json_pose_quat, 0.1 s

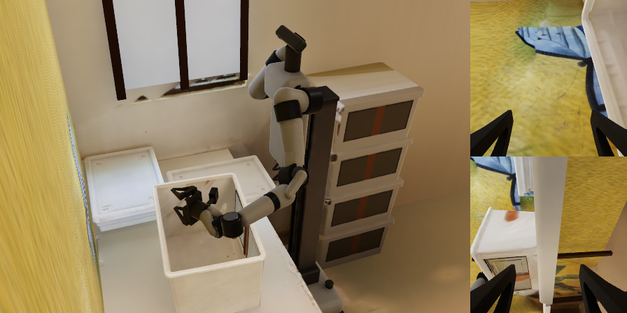R -57 -181 12, 98 20 -9, -9 -2 -100, 57. L 511 256 354, 52 -85 -9, -3 9 -100, 71. Camera 756 1497 1381, -28 -78 -56, -94 34 0
{"right": {"position": [-0.057, -0.181, 0.012], "rotation": [0.522, -0.572, 0.468, -0.425], "gripper": 0.057}, "left": {"position": [0.511, 0.256, 0.354], "rotation": [0.190, -0.192, 0.713, -0.647], "gripper": 0.071}}

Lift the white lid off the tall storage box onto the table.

{"done": true}
